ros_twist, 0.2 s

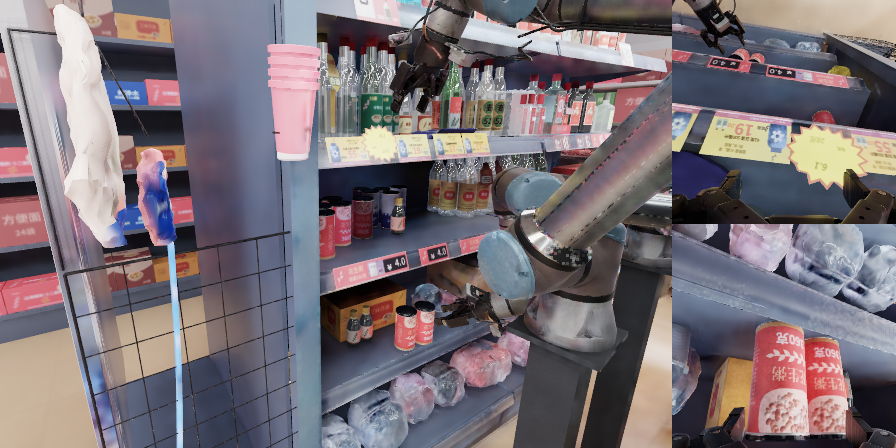R 383 157 113, 83 34 -44, -38 93 1, 84. L 377 362 723, 49 0 -87, -1 100 -1, 88. Camera -201 1040 702, 75 -60 -27, -63 -78 -1

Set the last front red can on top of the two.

right_twist: {linear: {x: -0.054, y: 0.077, z: 0.120}, angular: {x: -0.05, y: 0.17, z: -0.03}}
right_gripper: {position: 0.087}
left_twist: {linear: {x: 0.000, y: 0.000, z: 0.000}, angular: {x: 0.00, y: 0.00, z: 0.00}}
left_gripper: {position: 0.088}
